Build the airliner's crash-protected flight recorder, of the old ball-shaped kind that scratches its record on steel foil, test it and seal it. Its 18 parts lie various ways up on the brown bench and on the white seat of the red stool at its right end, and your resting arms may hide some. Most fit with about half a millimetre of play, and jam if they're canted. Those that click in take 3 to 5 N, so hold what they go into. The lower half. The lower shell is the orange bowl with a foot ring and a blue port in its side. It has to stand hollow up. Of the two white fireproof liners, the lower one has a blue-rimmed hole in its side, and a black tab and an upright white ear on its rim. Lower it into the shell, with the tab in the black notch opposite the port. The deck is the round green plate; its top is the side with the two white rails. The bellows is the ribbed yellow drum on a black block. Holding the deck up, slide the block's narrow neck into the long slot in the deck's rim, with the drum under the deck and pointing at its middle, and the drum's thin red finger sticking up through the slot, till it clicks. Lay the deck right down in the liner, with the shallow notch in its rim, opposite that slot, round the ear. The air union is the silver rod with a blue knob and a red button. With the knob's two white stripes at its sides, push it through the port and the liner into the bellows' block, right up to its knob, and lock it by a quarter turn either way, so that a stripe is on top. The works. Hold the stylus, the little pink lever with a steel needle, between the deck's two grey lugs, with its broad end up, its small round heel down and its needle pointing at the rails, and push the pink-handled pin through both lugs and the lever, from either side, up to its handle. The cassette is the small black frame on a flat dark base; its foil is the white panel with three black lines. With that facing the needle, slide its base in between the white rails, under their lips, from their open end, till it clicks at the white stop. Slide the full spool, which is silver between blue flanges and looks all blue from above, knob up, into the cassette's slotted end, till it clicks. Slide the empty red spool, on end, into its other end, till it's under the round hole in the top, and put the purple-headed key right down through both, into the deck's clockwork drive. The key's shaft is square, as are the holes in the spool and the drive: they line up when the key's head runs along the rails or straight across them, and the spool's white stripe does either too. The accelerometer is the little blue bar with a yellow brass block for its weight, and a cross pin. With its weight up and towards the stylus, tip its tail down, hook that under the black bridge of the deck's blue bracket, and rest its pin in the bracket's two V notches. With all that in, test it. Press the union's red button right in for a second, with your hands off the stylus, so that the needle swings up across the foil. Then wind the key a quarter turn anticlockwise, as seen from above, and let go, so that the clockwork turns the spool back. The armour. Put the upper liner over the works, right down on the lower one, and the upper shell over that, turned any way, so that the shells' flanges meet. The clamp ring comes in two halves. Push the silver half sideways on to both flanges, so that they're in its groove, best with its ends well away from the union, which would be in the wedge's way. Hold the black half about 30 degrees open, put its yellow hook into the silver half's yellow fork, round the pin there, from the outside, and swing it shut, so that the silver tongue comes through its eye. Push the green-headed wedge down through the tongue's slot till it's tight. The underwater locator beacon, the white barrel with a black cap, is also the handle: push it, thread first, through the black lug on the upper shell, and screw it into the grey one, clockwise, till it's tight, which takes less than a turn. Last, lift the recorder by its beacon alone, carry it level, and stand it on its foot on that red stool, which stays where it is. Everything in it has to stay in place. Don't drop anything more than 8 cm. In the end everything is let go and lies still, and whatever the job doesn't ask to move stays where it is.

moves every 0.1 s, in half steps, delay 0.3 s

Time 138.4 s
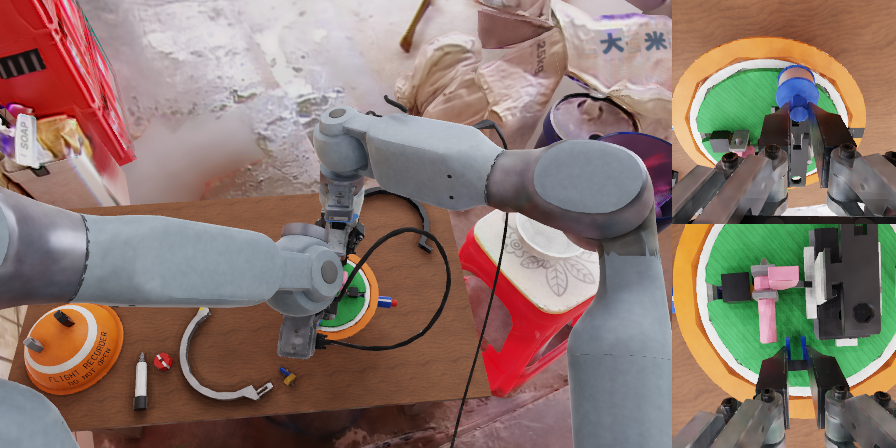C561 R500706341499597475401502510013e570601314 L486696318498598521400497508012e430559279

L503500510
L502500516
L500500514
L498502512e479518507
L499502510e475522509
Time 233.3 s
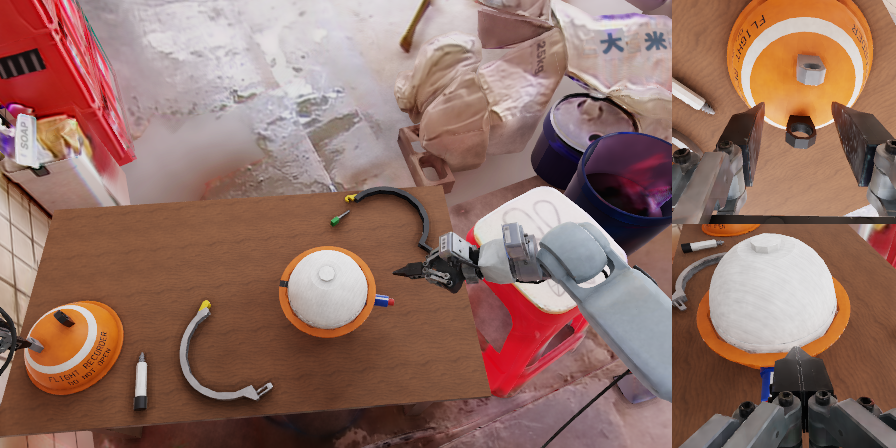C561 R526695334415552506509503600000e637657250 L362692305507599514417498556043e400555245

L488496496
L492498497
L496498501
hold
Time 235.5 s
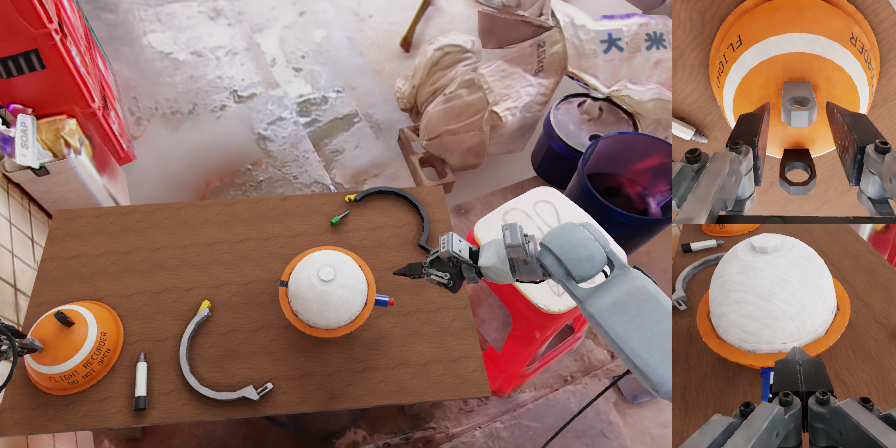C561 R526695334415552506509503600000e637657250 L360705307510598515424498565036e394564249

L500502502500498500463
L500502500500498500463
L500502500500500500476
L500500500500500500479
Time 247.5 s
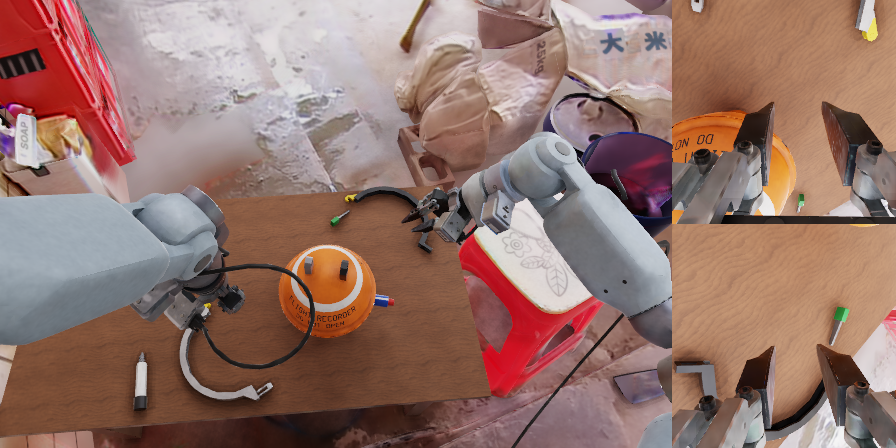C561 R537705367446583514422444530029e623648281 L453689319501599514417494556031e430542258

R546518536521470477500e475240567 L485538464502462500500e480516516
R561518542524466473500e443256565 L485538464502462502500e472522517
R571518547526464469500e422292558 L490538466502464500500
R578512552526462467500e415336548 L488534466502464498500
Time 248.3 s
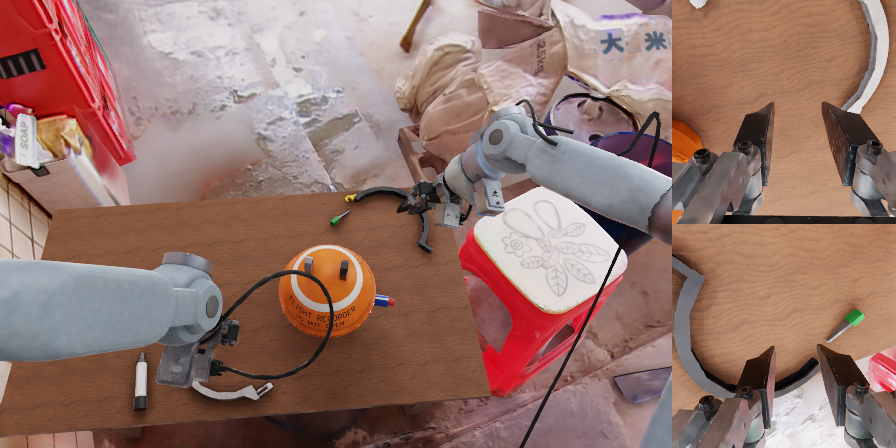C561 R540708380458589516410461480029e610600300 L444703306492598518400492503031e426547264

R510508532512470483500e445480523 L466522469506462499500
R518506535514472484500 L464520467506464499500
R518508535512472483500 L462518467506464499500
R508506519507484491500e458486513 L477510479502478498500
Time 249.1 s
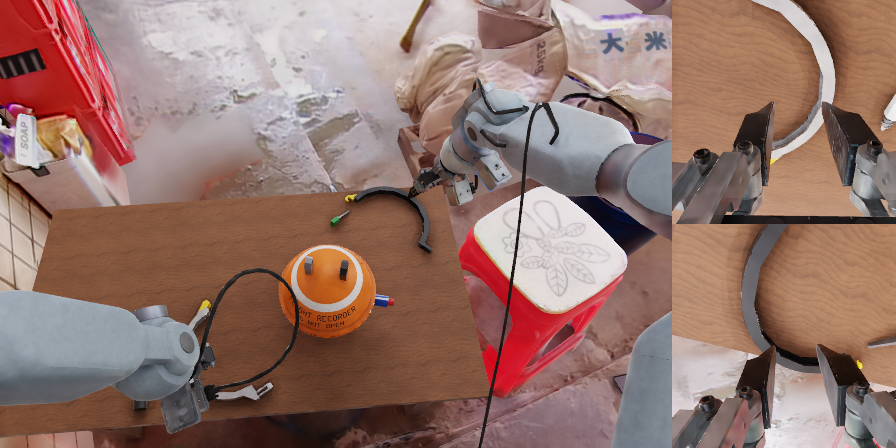C561 R544712390470594517420485441029e592593307 L431710296485597521410496456031e415554264

R506504513505490495500e469492506 L491504493502490500500
R506506513505486493500e463492507 L491504491502488500500
R510504513505486491500 L489504489502490498500
R510502515505488493500 L491504491502492498500
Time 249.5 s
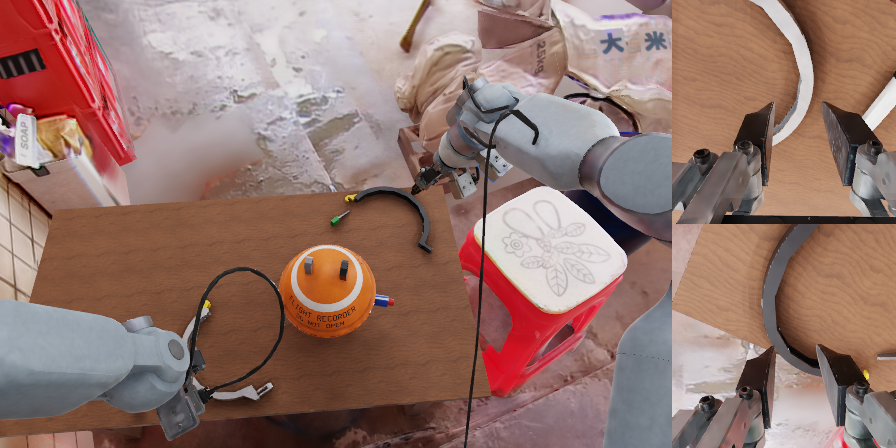C561 R545712394473594519426492433029e586593309 L428711293483596522416497446031e412555263

R505502509502494496500 L495502495
R503504506502494496500
R505506509503490494500
R505506511503488494500
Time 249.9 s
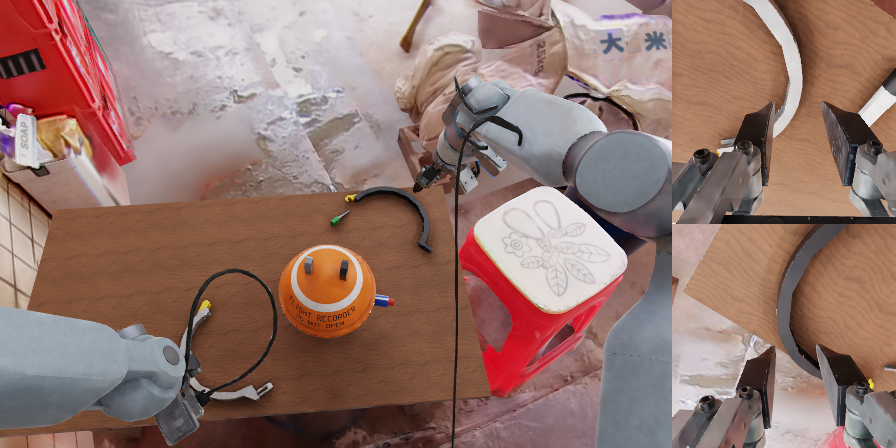C561 R546712396476595520432498427029e581592310 L426712292482596522419498441031e410556262

R503504506502494496500
hold
hold
hold
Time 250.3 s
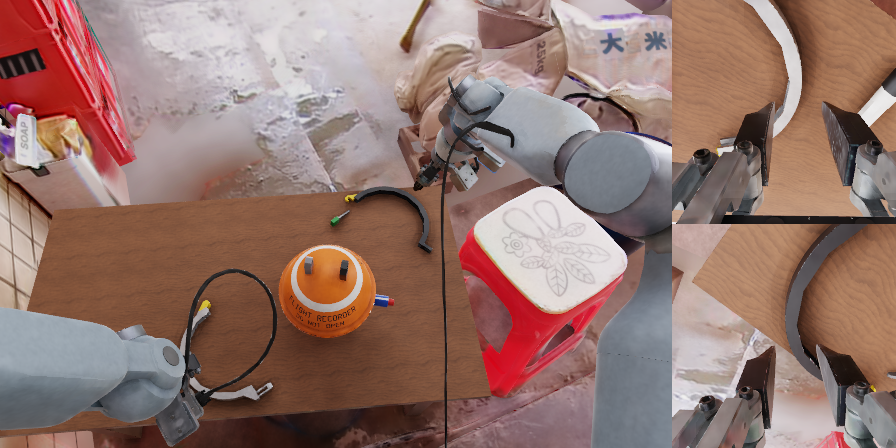C561 R547713398478595520436502423029e579593311 L426712292482596522419498441031e410556262

hold
R494520503500498500500 L495518505500498500495
R487538508500496500500 L493536509500498500495
R485546508500494500500 L493544509
R489538509 L495538509
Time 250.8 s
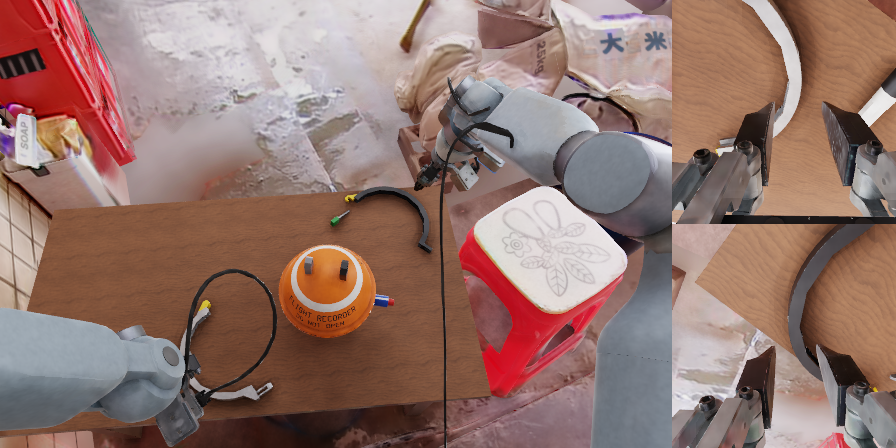C561 R546714399478595521437502423029e578595311 L426713292482596522420498440029e409558264

R493530509500498500500 L495530507
R493518507 L497518508
R495516505 L497516506
R495514505 L499516506
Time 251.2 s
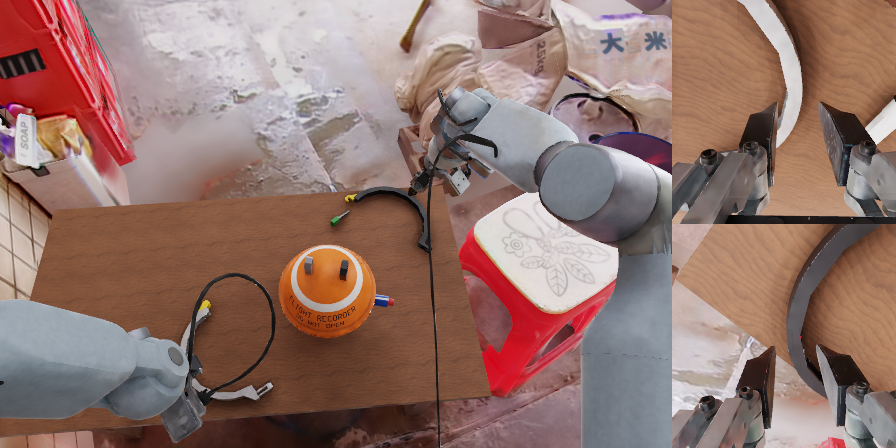C561 R544722400478596520439502421029e576601313 L424721293482596522420498440026e408564269

R496516503 L498516504
R496510503e506518501 L499510504
R496510503e508518501 L499510506
R498510504 L499512506
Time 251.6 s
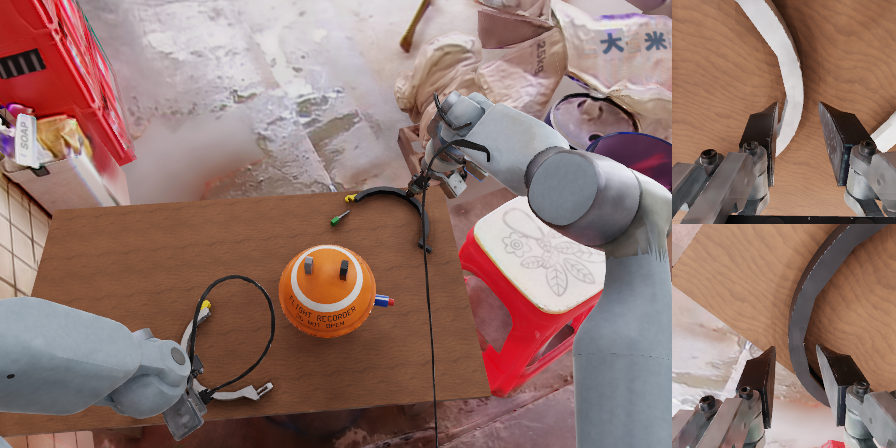C561 R543725400478596520439502421029e574604314 L424724294482596521420498440026e408567272

R506512503 L497512506
R508512503 L499510504
R506506503 L499506504
R504502502 L501504504
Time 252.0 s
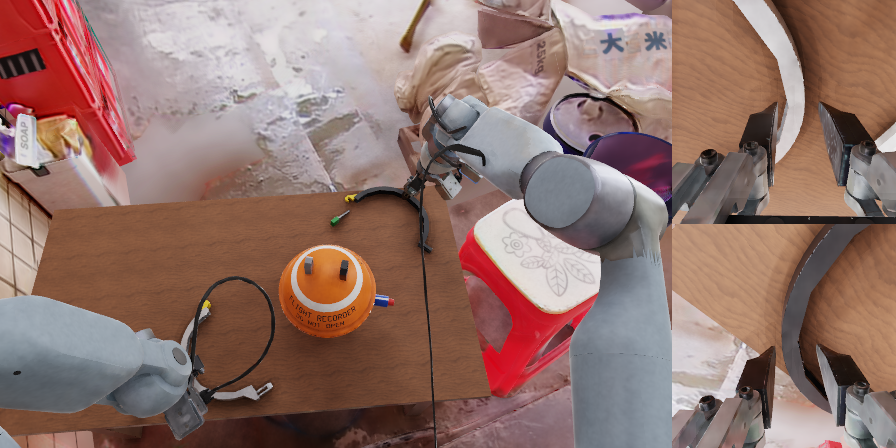C561 R542727401478596519440502420029e574607314 L423726294482596521420498440026e408569274

R504500502500500500470 L501502504500500500473
R502500502500500500470 L500500502500500500473
R502500502500500500482 L500500502500500500485
R502500502500500500490 L500500502500500500489
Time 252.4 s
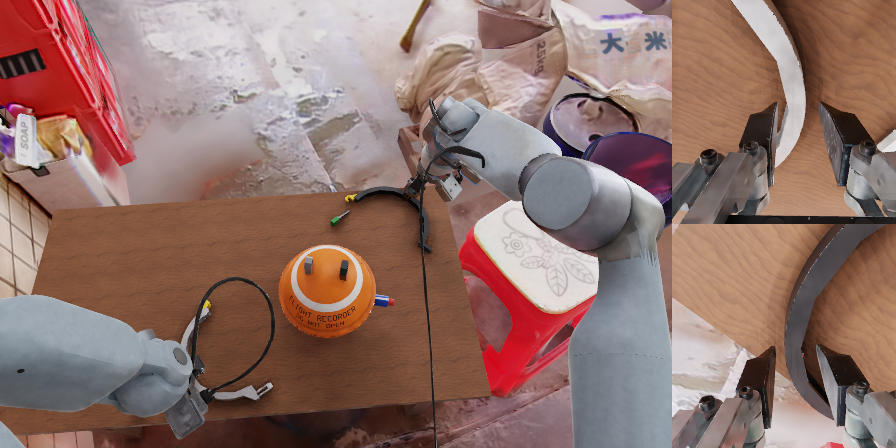C561 R542728401478596519439502420018e574608314 L424727295482596521420498440015e408570274

R502500500500500500489 L500500502500500500489
R500500500500500500489 L500500502500500500489
hold
hold
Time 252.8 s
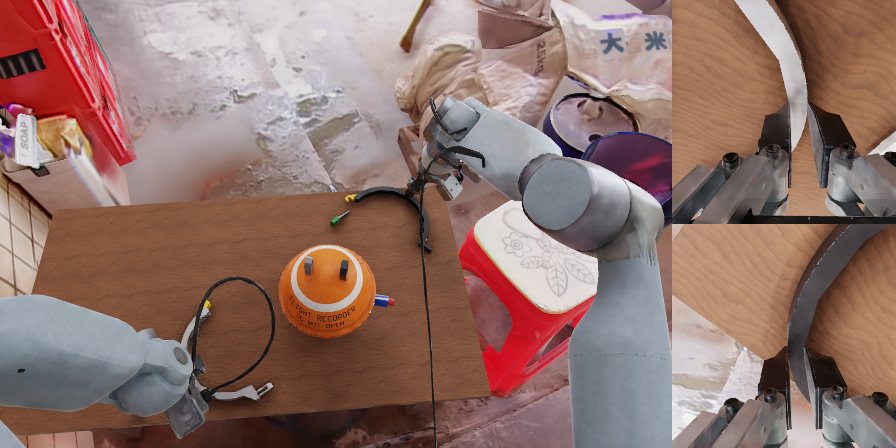C561 R542728401478596519439502420011e575607314 L424727295482596521420498440012e408569273

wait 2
R501474496 L503474506500504500490
R499446494 L504448513500506500490
R502428486502506500490 L516448534500514500490
R501428474502508500490 L524462549500522500490
R495434461498508502490 L527470560502526500490
R493440457498510502490 L525474560502524500490
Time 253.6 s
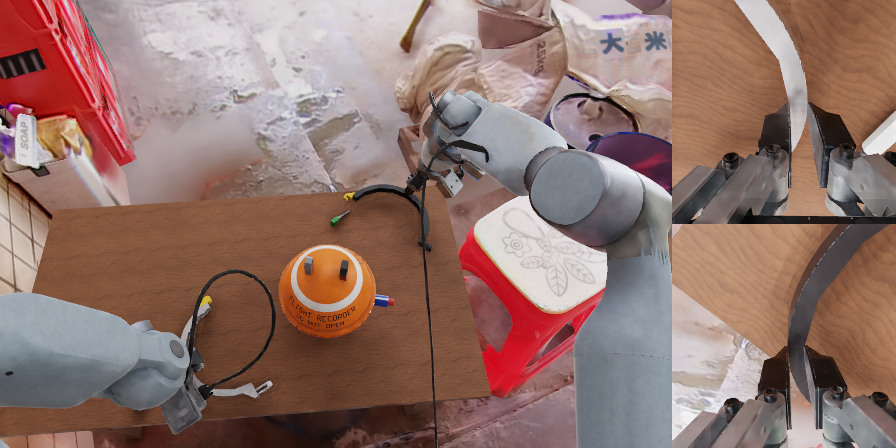C561 R542720400479596520438503421011e577600313 L425720297484597520417498444012e410564271

R496442453500512500490 L527478558502524500490
R494442449498512500490 L527478560502526500490
R492462465498506502490 L517486541502516500490
R493482457500512502490e503454478 L517484542502514500490
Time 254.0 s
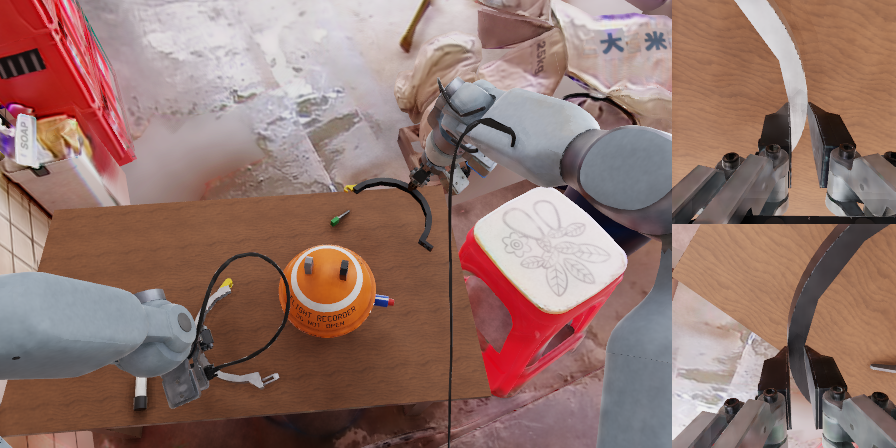C561 R542708392481596522433503426011e582587308 L431715308488597523408498461012e415559270

R496492437500522500490e506448472 L526482548500522498490
R498492423499522496490 L530478562502526498490
R494494449498512500490 L515486540502514500490e525490507
R496498449498512502490 L517486541504514501490e525492507
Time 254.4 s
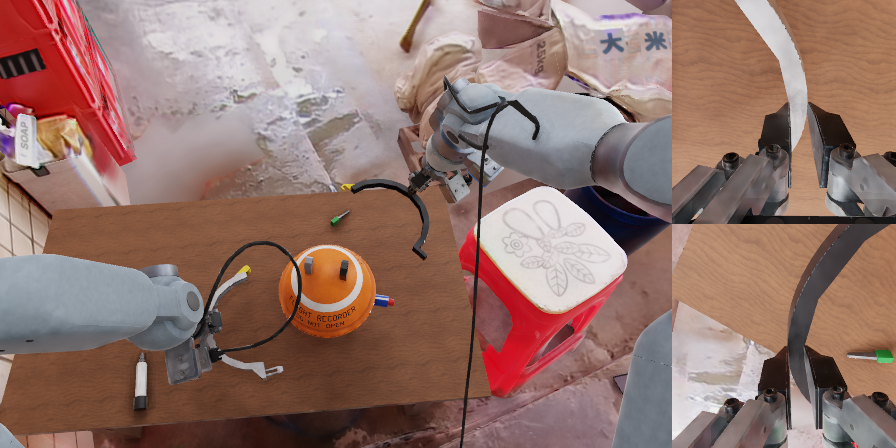C561 R540702383483596524425503434011e586578303 L436712317492597524403498474012e419557272

R496500439500522502490e499462476 L522484545502522500490
R490500422500524500490e495456473 L529480558504526501490
R500502450499512496490 L517486539502514500490
R496510453498508500490 L522490533502514500490
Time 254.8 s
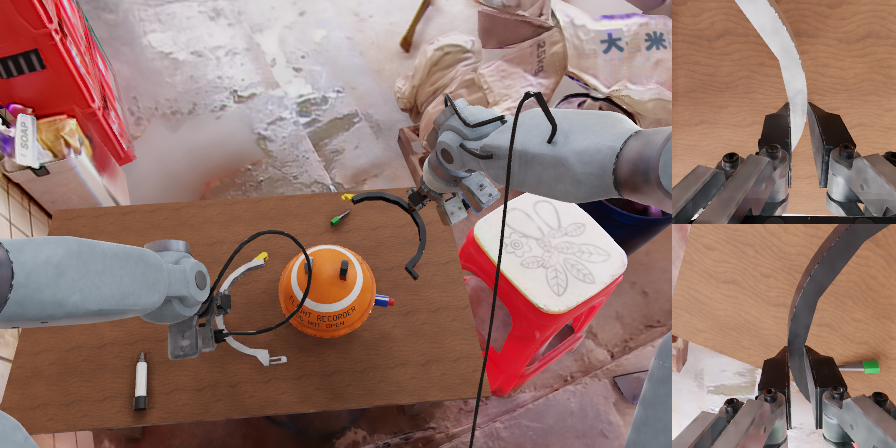C561 R538702371485595525416501445011e587571299 L440709326496597526401498488012e423556273

R496514453500512500490 L528492534502518500490
R495516445500512500490 L529490538502516498490e497508508
R497512457500510500490 L522492531502514498490e489510505
R500508470498506500490 L515494522502508500490
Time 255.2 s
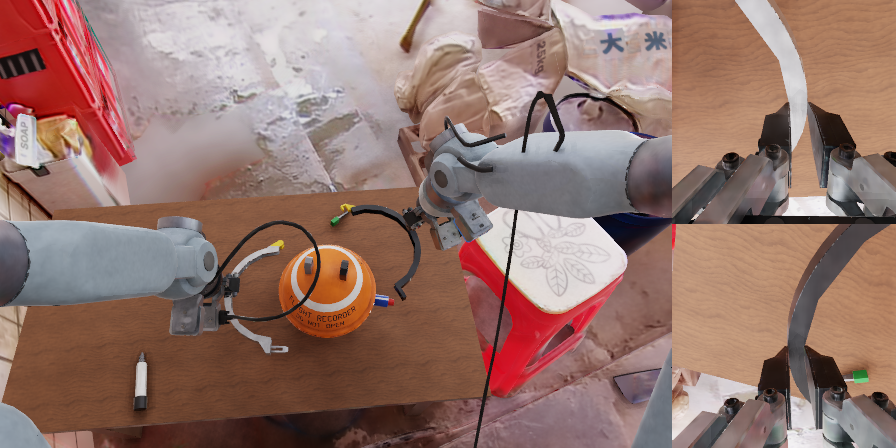C561 R537704361489596527411502454011e587566296 L445707334499596527400498501012e425556274

R501508478500506500490 L519498510500504500490
R500508484 L522502505
R501508480500504500490 L518504502e493510505
R502506486e514508500 L516502502500502500490e487510504
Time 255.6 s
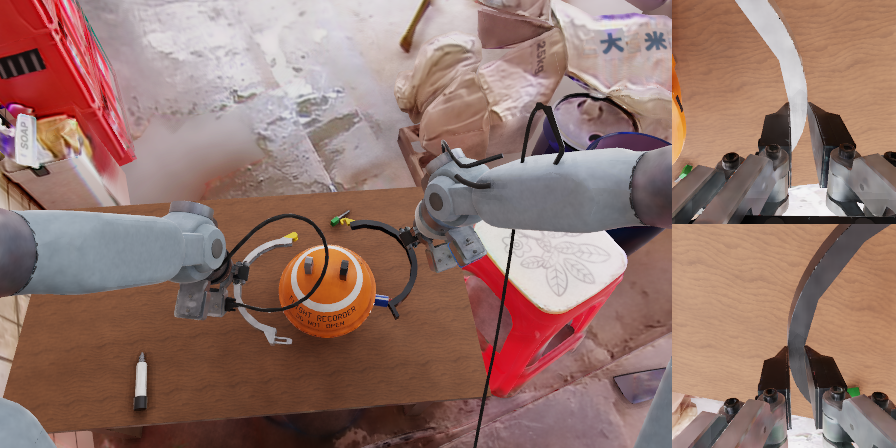C561 R537706355490596528409503459011e587565295 L449706339501596528400498508012e425557276

R502506486498504500490e516508500 L516502502
R498506488 L514502502500504500490
R498506486 L512502502
R500506488500504502490 L514502504
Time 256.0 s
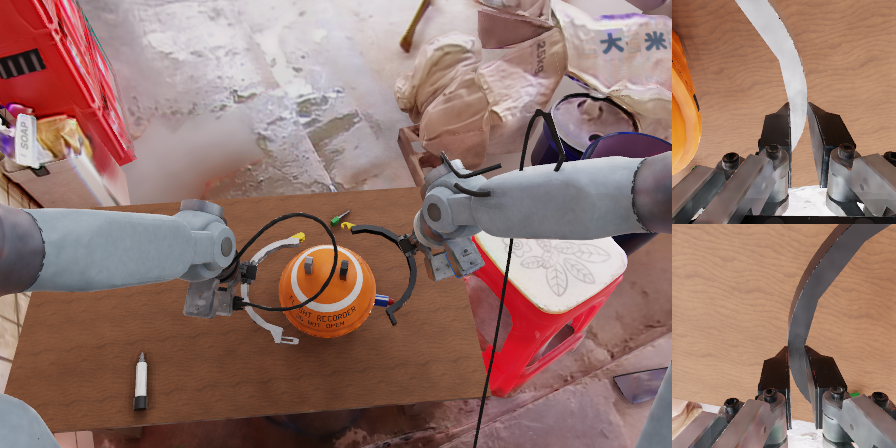C561 R537707352491596528408503461011e588566295 L452706339501596528400499509012e425558277

R501504492 L510502501e488508502
R501502496 L504500501e486508498
R502500498
hold
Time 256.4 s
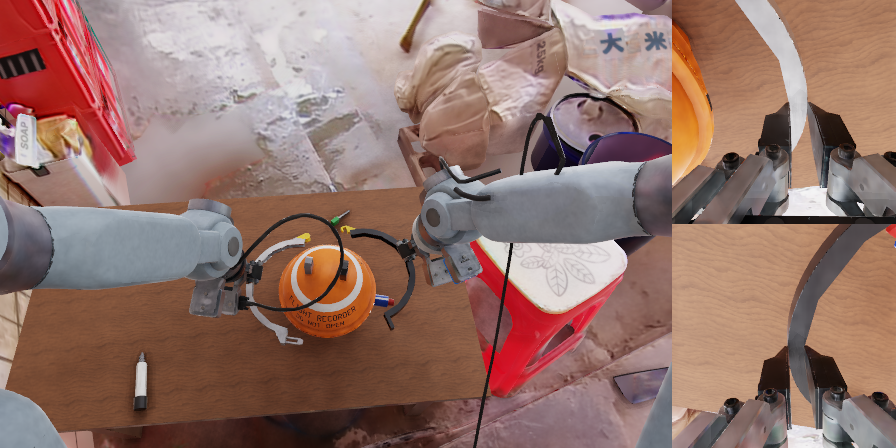C561 R536708350491596528408502462011e589566295 L454707339501596528401498510012e426559278

hold
hold
hold
hold
hold
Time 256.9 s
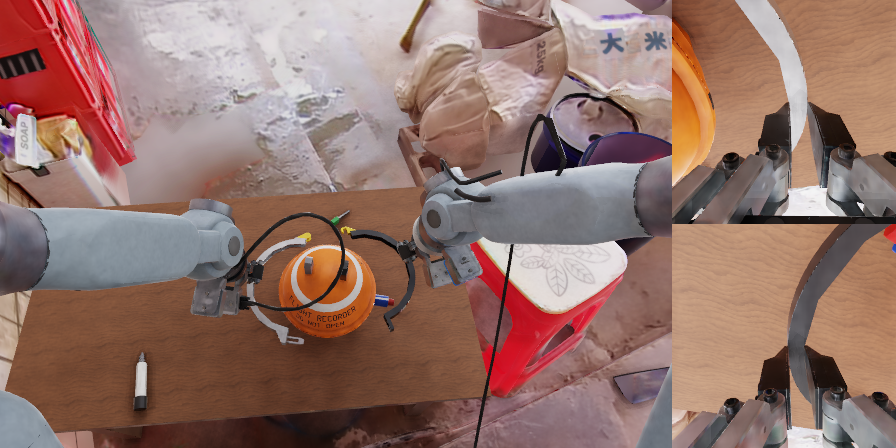C561 R536708349491596528407502462011e589566295 L454707339501596528401498510012e425560278

L516500498
L531498496
L537498495
L531500494
L529500496e495510507
L529502496e491512507
